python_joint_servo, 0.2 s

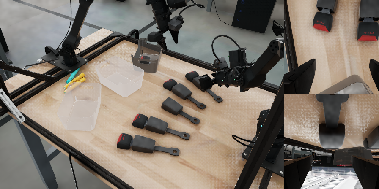R joints -42 92 25 35 -15 -9, 218 -150 64, 36 78 -52, -91 42 0, 67. L joints 28 117 111 -63 4 38, 204 32 167, 10 -33 -94, -97 18 -16, 61. Camera -647 -421 705, 62 44 -65, 58 -82 0
right.servo_j([-0.734, 1.602, 0.429, 0.604, -0.263, -0.151])
right.gripper.move(0.067)
left.servo_j([0.494, 2.049, 1.933, -1.100, 0.076, 0.672])
left.gripper.move(0.061)

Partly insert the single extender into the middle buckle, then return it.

right.gripper.move(0.068)
